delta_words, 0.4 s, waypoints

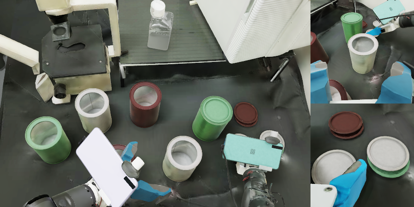R 358 905 343, 18 62 76, 97 1 -24, 82. L 30 722 197, 68 56 47, 58 0 -82, 94. Camera 923, 6 88 48, 100 -7 0

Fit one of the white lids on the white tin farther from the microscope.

R left 21 up 151 near 35 ccw 1 close 6 L right 0
